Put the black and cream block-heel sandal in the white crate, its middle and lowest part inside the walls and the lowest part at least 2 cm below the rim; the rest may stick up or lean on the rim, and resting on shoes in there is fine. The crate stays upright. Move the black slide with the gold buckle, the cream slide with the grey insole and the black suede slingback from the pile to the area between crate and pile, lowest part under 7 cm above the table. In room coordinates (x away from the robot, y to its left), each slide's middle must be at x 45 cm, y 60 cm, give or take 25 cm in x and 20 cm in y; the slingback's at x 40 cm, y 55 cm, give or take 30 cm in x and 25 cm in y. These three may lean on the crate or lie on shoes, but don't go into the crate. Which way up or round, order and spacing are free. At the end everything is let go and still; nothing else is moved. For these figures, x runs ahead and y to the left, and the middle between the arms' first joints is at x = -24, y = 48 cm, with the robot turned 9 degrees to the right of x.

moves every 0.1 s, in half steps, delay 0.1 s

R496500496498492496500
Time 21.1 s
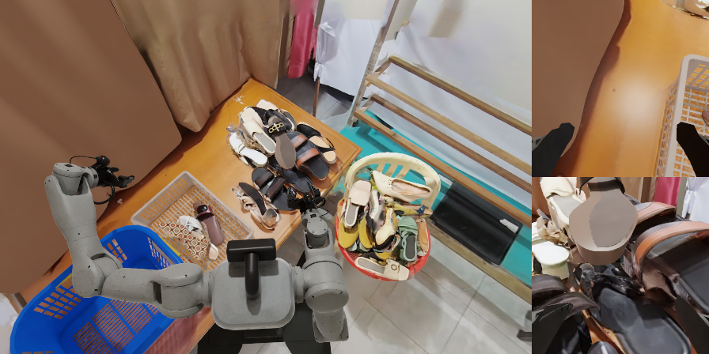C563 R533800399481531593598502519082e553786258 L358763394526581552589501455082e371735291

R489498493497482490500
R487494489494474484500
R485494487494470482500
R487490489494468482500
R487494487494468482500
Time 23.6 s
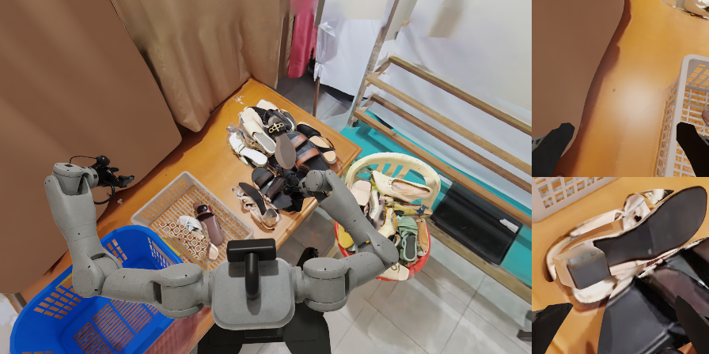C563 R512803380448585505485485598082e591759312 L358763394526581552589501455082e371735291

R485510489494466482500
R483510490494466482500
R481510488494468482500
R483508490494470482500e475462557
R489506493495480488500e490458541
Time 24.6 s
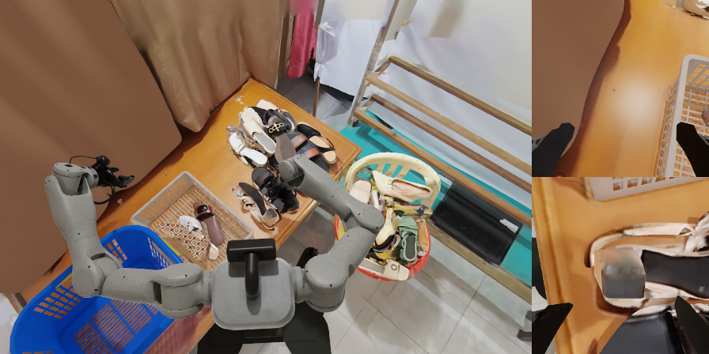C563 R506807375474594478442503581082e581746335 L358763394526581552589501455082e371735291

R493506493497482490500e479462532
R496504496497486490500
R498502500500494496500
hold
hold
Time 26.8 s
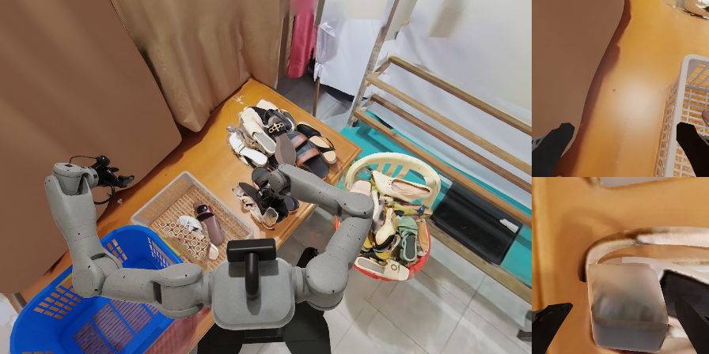C563 R502825370482595474435509576082e575740342 L358763394526581552589501455082e371735291

Re496490504
hold
hold
hold
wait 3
R500500500500500500460
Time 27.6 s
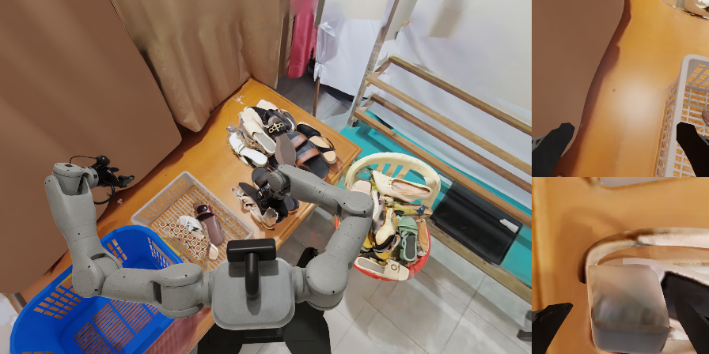C563 R502825369482595474435509576082e574739342 L358763394526581552589501455082e371735291

R500500500500500500460
R500500502500500500460
R500500500500500500460
R500500500500500500460
R500500500500500500460
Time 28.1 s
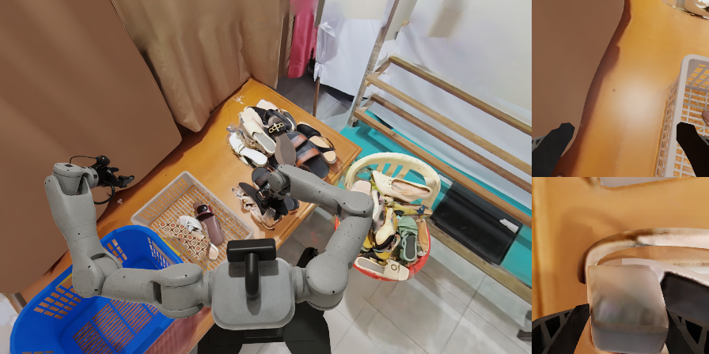C563 R502825369482595474435509576051e575738342 L358763394526581552589501455082e371735291

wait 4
R498474500
R498448498
R492420503504498502490
R488408501508496503490
R480402502515490507490e516440500
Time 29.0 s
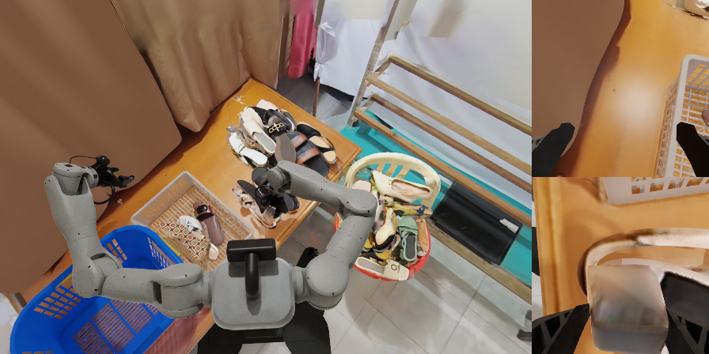C563 R501815369482595474434508575051e576734342 L358763394526581552589501455082e371735291

R478402502517488508490e516436500
R480402504519486506490
R478404502519486506490
R478414502517488506490
R482426502515490507490
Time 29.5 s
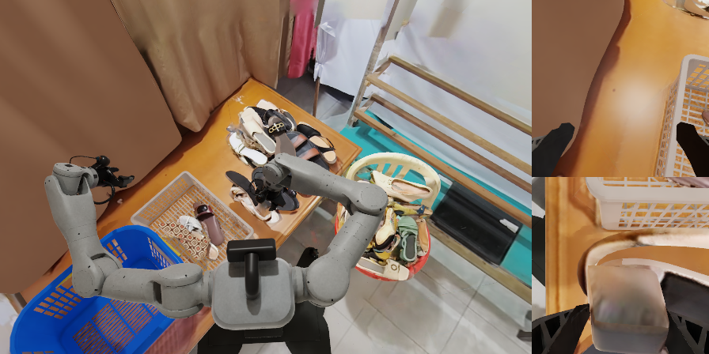C563 R495791368479597485426494567051e579722342 L358763394526581552589501455082e371735291

R490458501509494505490e504464496
R496484502e502474498
R506500503
hold
hold
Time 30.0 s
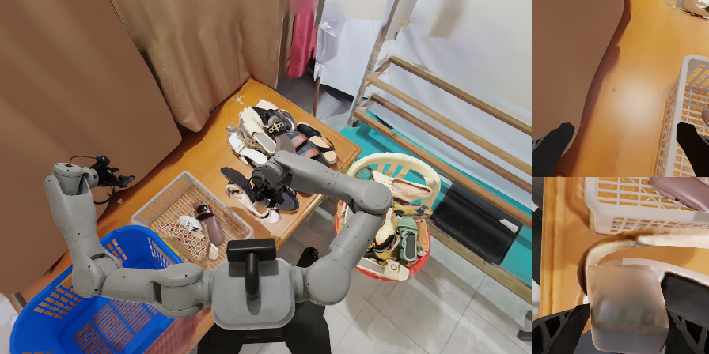C563 R493784368477597489424489564051e580716342 L358763394526581552589501455082e371735291

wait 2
R471496491
R444494479502498500490
R454496482
R456496482502496502490
R444496479504498502490e462478518
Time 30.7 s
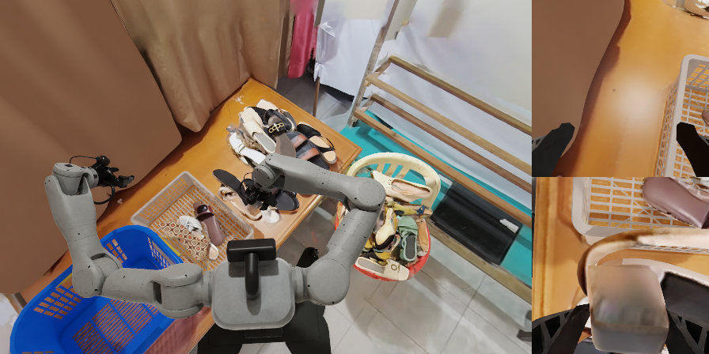C563 R486783366477597490424488563051e575715345 L358763394526581552589501455082e371735291

R429496471e450476523
R460498484
R458498484502498502490
R444498481504498502490
R431496471
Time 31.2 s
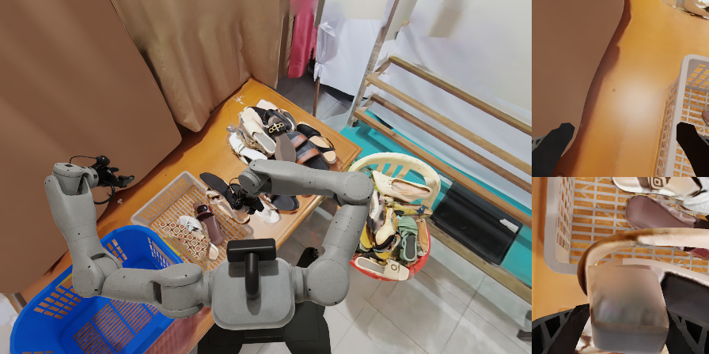C563 R472782361476597492423485562051e566713349 L358763394526581552589501455082e371735291

R456498482
R456498484502498502490
R442500480504498502490
R429500471
R454500482
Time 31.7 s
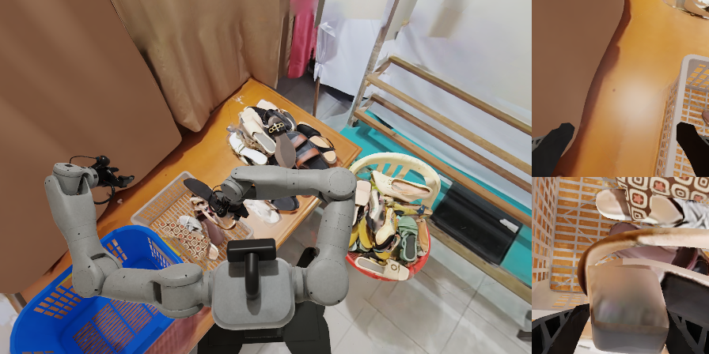C563 R458782355475597494421483560051e554713353 L358763394526581552589501455082e371735291

R460518486502498502490
R454536484
R449548475500496500490
R469558487
R485570495
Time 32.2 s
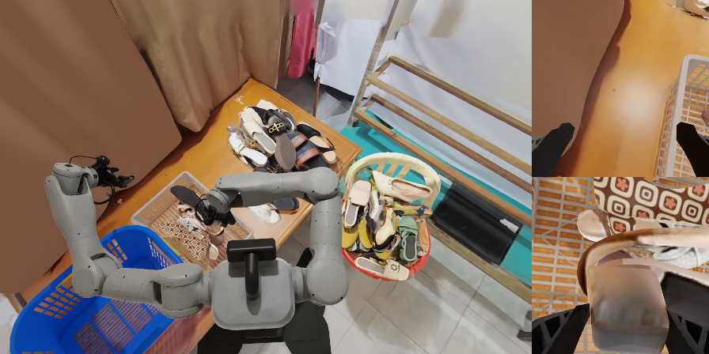C563 R446789351474596495420481558051e543716354 L358763394526581552589501455082e371735291

R494578497
R495550494
R499548494
R500558500
R504566496
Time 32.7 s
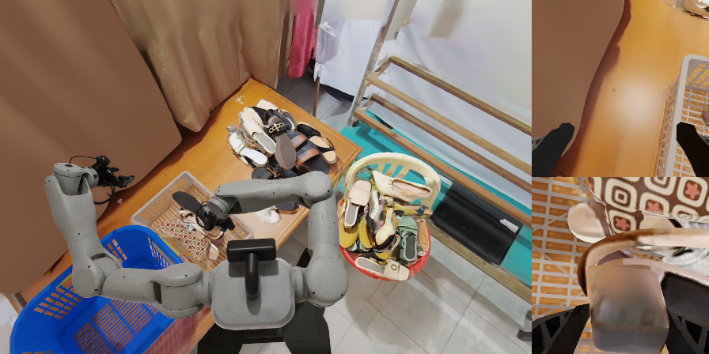C563 R445803350474596496420481558051e540724354 L358763394526581552589501455082e371735291

R502552496
R500540496
R500534498
R500528498
R500522498
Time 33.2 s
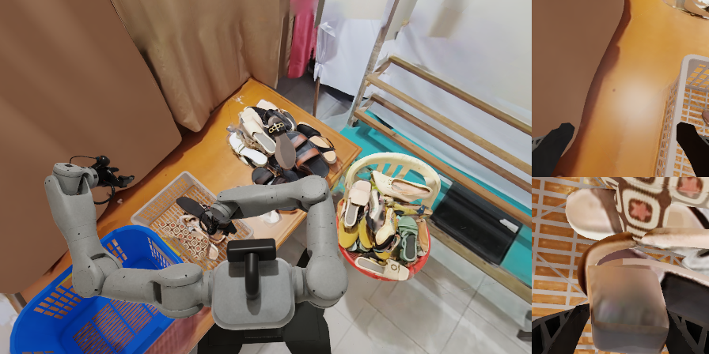C563 R445814350474597495420482558051e539730354 L358763394526581552589501455082e371735291

R498518498
R498518500
R500518498
R500516498
R500514498
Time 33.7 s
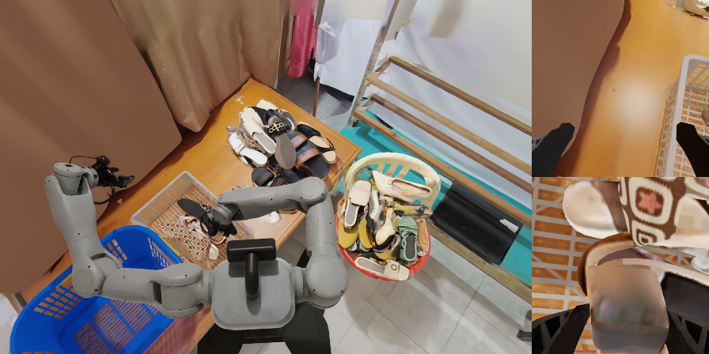C563 R445819350474597495420482558051e538732353 L358763394526581552589501455082e371735291

R498508500
R498504498
hold
hold
hold
R500502498502500500532
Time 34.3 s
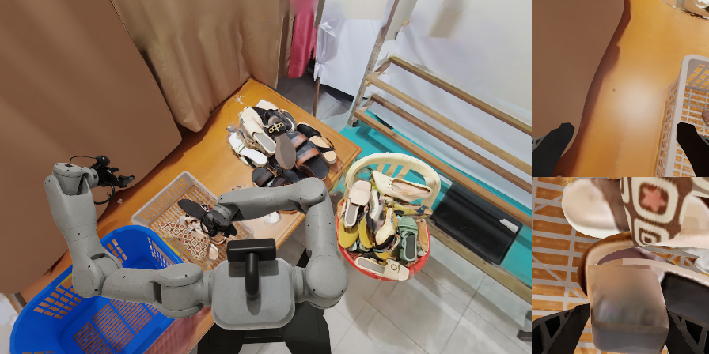C563 R445820350474597495420482558051e538733353 L358763394526581552589501455082e371735291

R500502500502500500532
R500500498500500500527
R502500500500500500507
R502500500
hold
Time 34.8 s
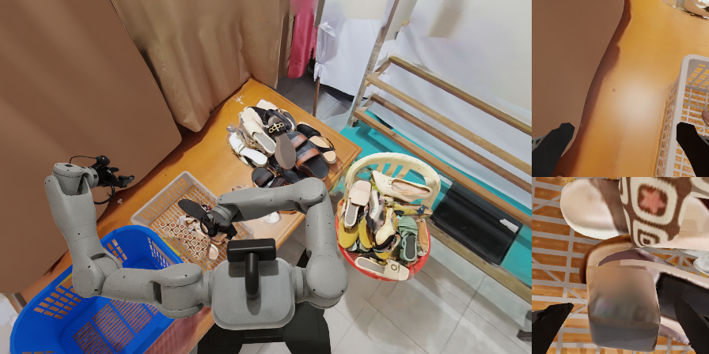C563 R445820350474596496420481558081e538732353 L358763394526581552589501455082e371735291

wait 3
R502468504500504502500
R503436506498510504500
R499402512499514506500
R501388514499514508500
R511386529501520512500
R522392540499528512500
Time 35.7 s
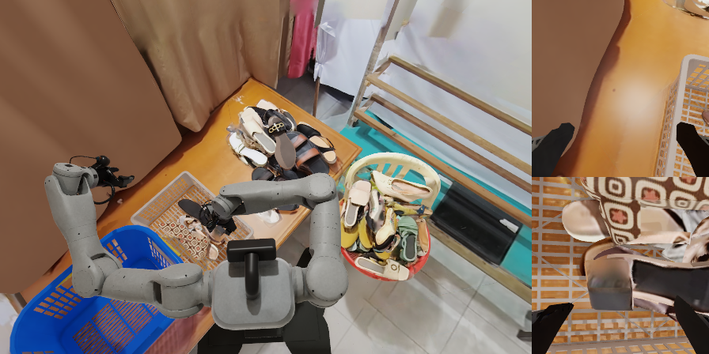C563 R446801352470595497428479566081e545726354 L358763394526581552589501455082e371735291

R531422547499528512500
R533448551499528514500
R530470539499522510500
R532478541499522510500
R537482549497526512500
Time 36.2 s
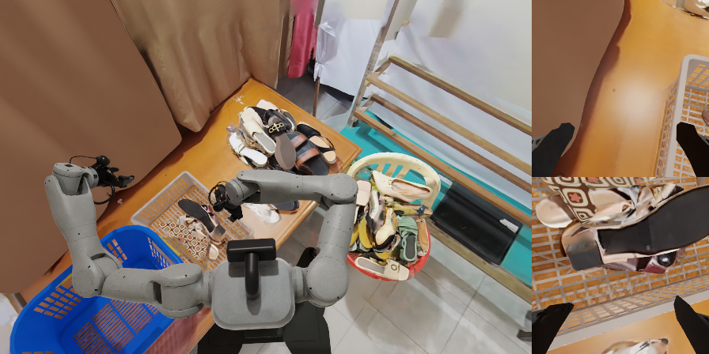C563 R454785364460592505448473581081e559723351 L358763394526581552589501455082e371735291

R534488543497524510500
R532488541499524510500
R537486549499526512500
R534490543497522510500
R534490543497522512500
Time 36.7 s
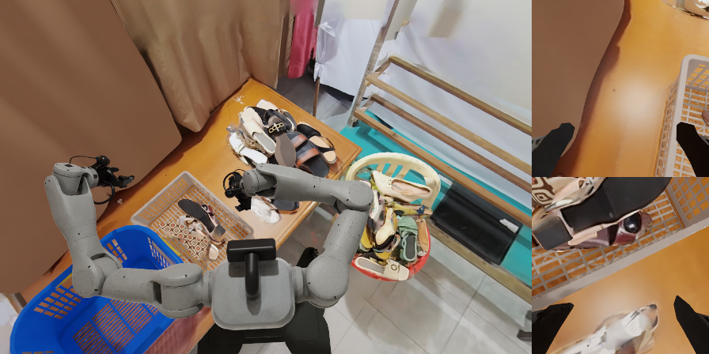C563 R463782376454588513470471591081e571727347 L358763394526581552589501455082e371735291

R539488550497528514500
R534492543499524510500
R532492541499522510500
R539490548497528512500e530506479
R534492543497524508500e525498484
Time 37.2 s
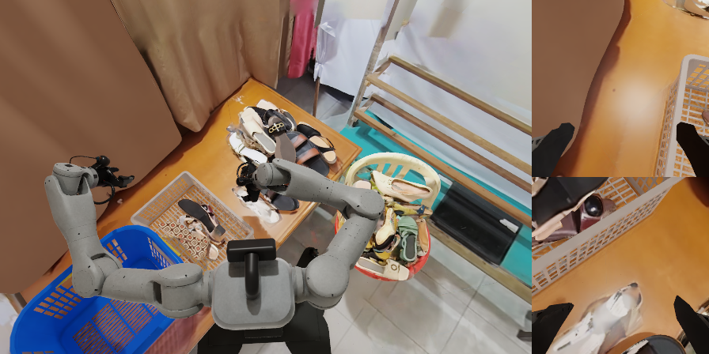C563 R472780387448583522493470595081e579732341 L358763394526581552589501455082e371735291

R534494543499522508500
R539492552499528512500
R534496543499524510500
R532496541497524510500
R539496550497530512500e518508482
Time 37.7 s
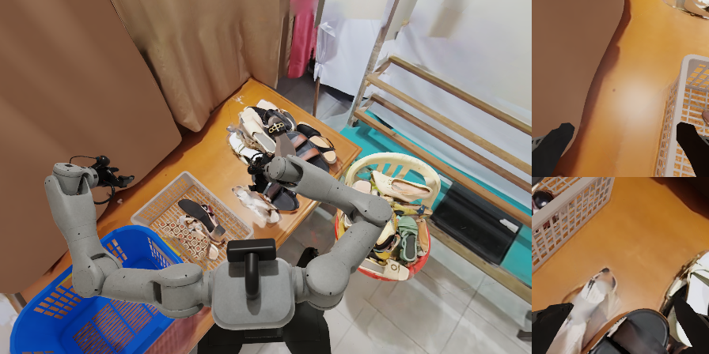C563 R481778398447578532516472595081e584734337 L358763394526581552589501455082e371735291

R534498541499522510500e515498487
R534500539499522508500
R539496550497530512500
R532498537497522510500
R532502537499522510500
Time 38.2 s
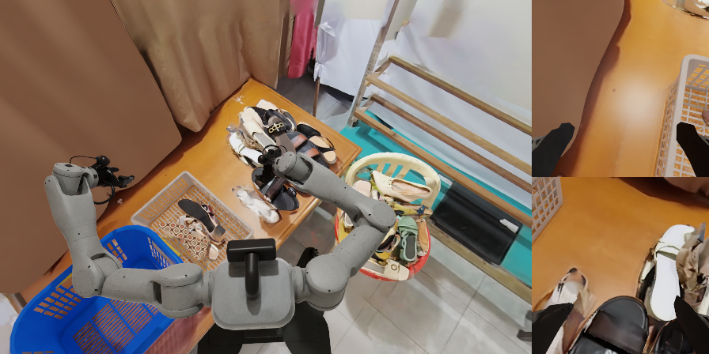C563 R490777409448574543540476588081e587737333 L358763394526581552589501455082e371735291

R539500550499530512500e507506491
R532502537497522508500e508494495
R532502537499522508500
R539500550499530514500
R530504535499520510500
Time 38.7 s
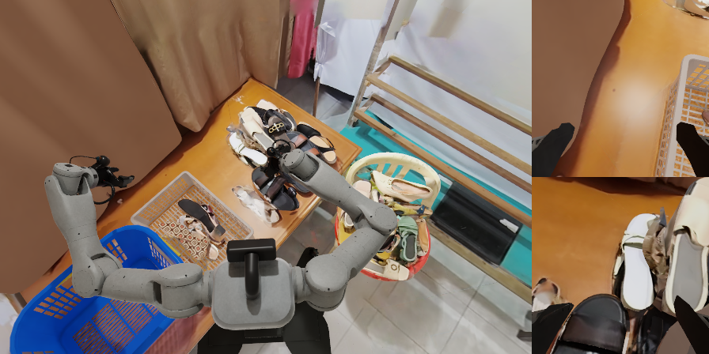C563 R498777419452570553561482578081e588739332 L358763394526581552589501455082e371735291

R528504536497520510500e502498500
R537502549497530514500e498498502
R552502561497538512500
R548504558497536514500
R523502534499520510500
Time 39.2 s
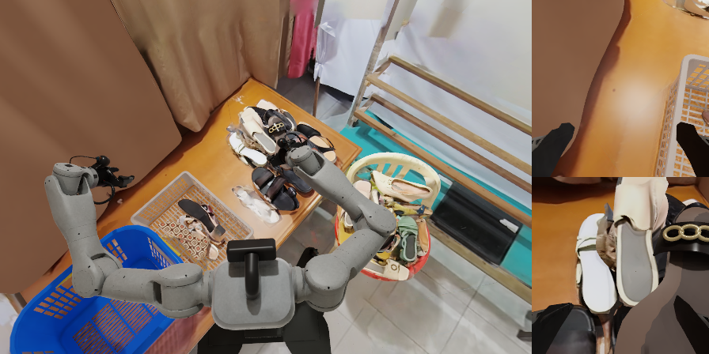C563 R508778431460566564580491559081e588741331 L358763394526581552589501455082e371735291

R523506528499518508500
R523504534499520510500e495496507
R528508536499520510500e495494507
R520504524498514504500
R514508517498510504500
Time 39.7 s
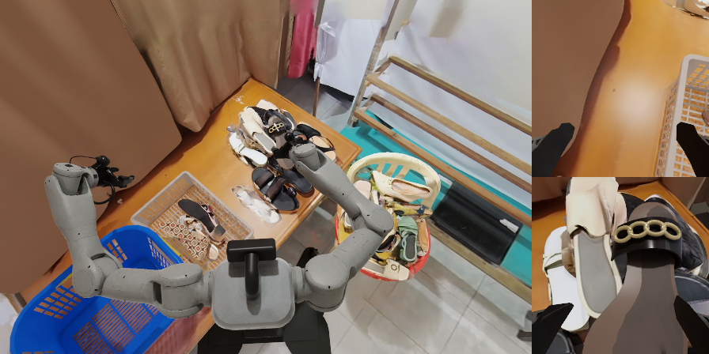C563 R514779439466564569590499544081e586743332 L358763394526581552589501455082e371735291

R510510515500508504500
R511512513500508504500
R507508511498506504500
R507508511498506502500e498494504
R507508511500506502500e498492504
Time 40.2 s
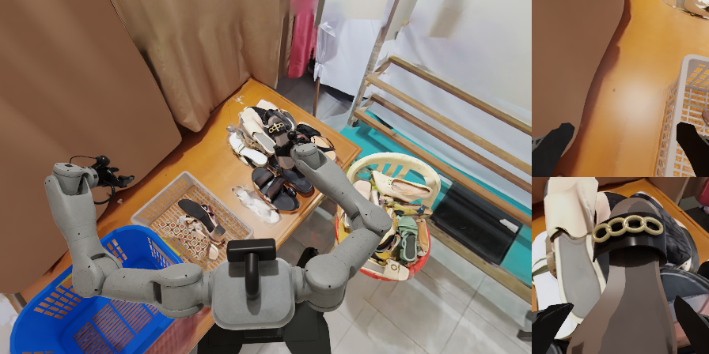C563 R517781443469563571592502538081e585744332 L358763394526581552589501455082e371735291

R507506511500506502500
R509506509500506502500
R505502506
hold
hold
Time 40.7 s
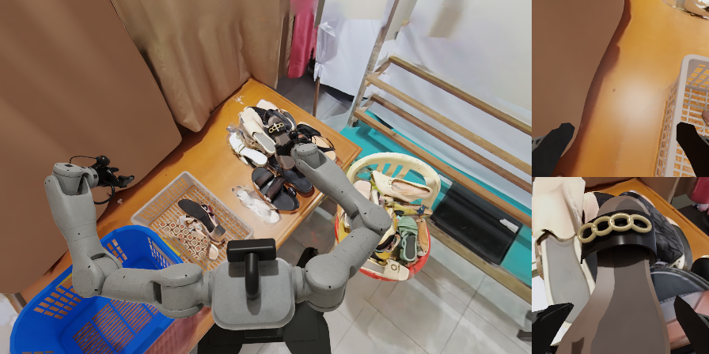C563 R519783444471563572594503535081e585743333 L358763394526581552589501455082e371735291

hold
R494512517
R485524532
R484532538
R487528535
R491524529502500500500
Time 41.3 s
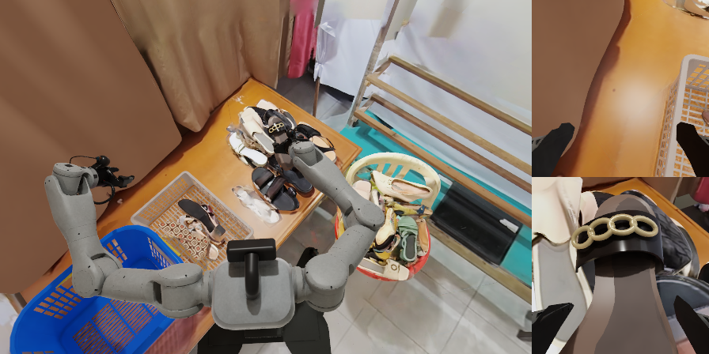C563 R516787450471562572594503535081e580744336 L358763394526581552589501455082e371735291

R490518523
R494516519
R494512517
R495510513
R495508511
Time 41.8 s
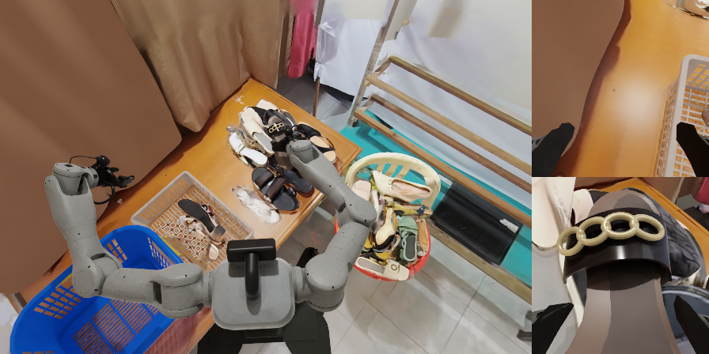C563 R514792455471562573594503535081e575745339 L358763394526581552589501455082e371735291

R495508513
R495508513
R495506511
R497502506
hold
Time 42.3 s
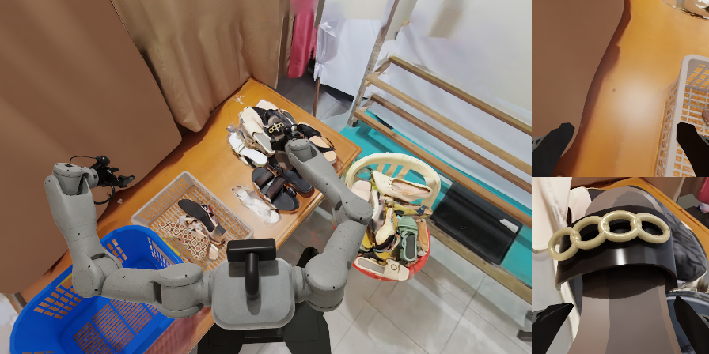C563 R513794458471562573594503535081e572745341 L358763394526581552589501455082e371735291

hold
hold
R498500500502500502460
R500500500502500502460
R500504498500500500460
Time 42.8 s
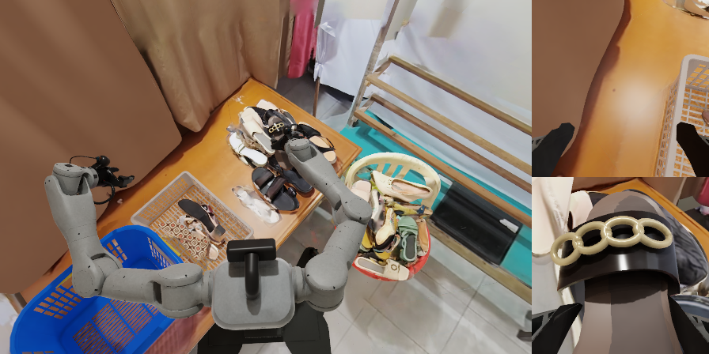C563 R513793458470561574594503535069e572745341 L358763394526581552589501455082e371735291

R502504498498500500460
R502502498498500500460
hold
hold
hold
